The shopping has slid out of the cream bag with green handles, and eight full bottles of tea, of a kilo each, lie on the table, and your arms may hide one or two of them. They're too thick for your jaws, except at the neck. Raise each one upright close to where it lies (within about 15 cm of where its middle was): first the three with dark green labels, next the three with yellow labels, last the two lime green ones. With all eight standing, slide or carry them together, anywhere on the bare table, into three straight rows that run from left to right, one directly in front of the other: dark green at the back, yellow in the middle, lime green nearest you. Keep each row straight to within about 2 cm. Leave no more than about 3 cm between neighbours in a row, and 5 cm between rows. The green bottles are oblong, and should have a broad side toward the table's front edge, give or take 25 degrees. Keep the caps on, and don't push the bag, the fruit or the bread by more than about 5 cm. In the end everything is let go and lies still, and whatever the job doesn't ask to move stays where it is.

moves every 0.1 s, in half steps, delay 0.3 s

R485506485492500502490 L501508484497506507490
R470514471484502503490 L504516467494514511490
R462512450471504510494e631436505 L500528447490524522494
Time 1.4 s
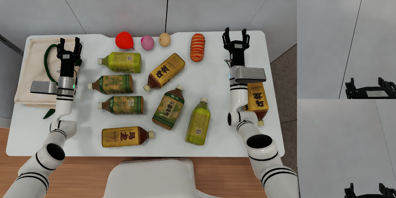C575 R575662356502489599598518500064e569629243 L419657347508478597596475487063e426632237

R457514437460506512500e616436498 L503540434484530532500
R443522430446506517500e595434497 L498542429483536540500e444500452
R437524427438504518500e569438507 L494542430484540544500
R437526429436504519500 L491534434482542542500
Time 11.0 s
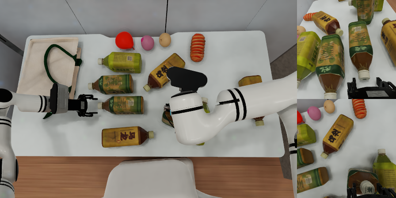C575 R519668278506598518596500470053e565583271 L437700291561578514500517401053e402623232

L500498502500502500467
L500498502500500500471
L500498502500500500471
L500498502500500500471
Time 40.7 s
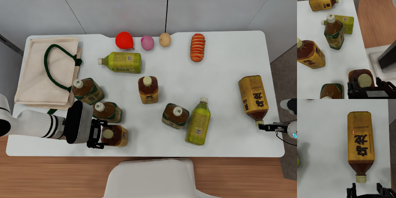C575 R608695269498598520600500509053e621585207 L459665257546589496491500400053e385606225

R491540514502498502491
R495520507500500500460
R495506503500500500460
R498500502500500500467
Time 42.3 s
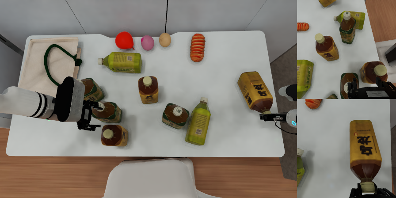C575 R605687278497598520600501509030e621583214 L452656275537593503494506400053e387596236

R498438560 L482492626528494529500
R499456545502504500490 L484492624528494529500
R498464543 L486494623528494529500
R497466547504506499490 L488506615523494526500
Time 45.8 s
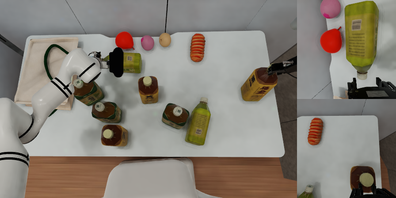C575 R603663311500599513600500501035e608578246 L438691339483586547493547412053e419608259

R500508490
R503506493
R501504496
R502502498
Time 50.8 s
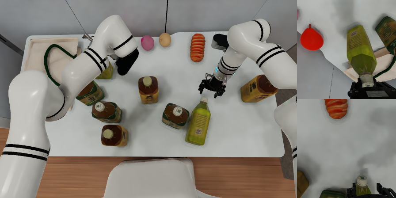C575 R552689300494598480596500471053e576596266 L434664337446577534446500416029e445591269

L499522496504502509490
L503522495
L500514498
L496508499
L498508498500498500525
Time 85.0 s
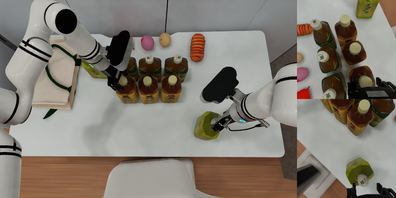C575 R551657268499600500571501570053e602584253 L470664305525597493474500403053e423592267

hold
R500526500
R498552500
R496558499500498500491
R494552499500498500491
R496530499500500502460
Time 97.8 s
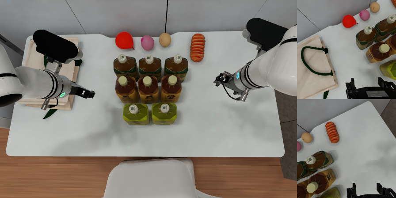C575 R554645292506599516589502454053e596577259 L441644293499596526590512458062e397584254

hold
hold
hold
hold
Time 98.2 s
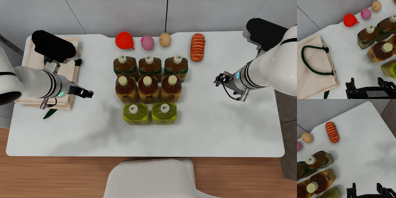C575 R554645292506599516589502454053e596577259 L440645293499596526590512458062e396584252

hold
hold
hold
hold
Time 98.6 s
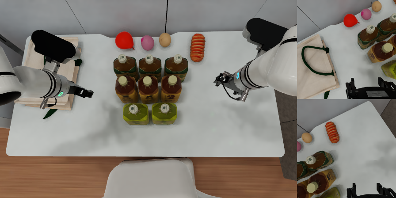C575 R554645292506599516589502454053e596577259 L440645293499596527590512458062e396584252

hold
hold
hold
hold
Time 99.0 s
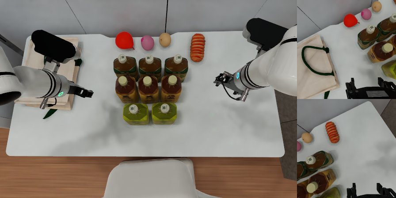C575 R554645292506599516589502454053e596577259 L440645293499596527590512458062e396584252

done
